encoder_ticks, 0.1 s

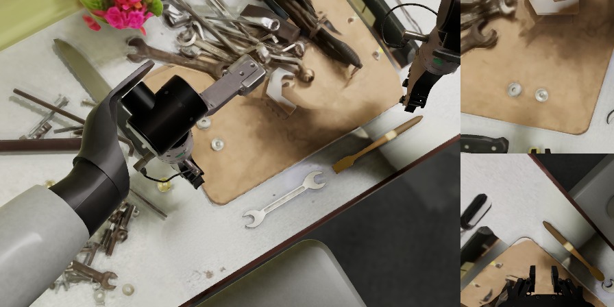R joints 123 77 -139 -113 -125 -68 -33, 320 -357 90, 0 0 -100, -71 70 0, 22. L joints -94 11 113 -82 -79 68 -17, 405 12 57, 0 0 -100, -97 -25 0, 12. Camera 188 49 941, 21 -13 -97, -51 -86 0
3449,2930,461,766,629,1272,1671,22,977,2173,3330,1111,1152,2822,1857,12

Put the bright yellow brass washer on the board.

3449,2930,461,766,629,1272,1671,22,978,2176,3331,1109,1152,2822,1857,14
